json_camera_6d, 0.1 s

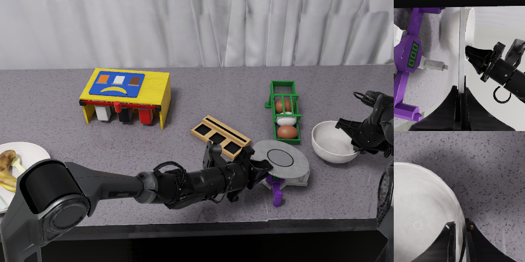R 404 39 913, 11 36 93, 84 47 -28, 8. L 155 82 823, 87 -14 47, 18 -80 -57, 4. Camera 726, 0 -72 -69
{"right": {"position": [0.404, 0.039, 0.913], "rotation": [0.531, -0.810, 0.248, 0.840, 0.466, -0.276], "gripper": 0.008}, "left": {"position": [0.155, 0.082, 0.823], "rotation": [-0.458, -0.578, 0.675, 0.177, -0.804, -0.567], "gripper": 0.004}}

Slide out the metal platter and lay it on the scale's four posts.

{"right": {"position": [0.404, 0.039, 0.913], "rotation": [0.531, -0.810, 0.248, 0.841, 0.466, -0.276], "gripper": 0.000}, "left": {"position": [0.154, 0.098, 0.838], "rotation": [-0.465, -0.573, 0.675, 0.187, -0.809, -0.558], "gripper": 0.000}}
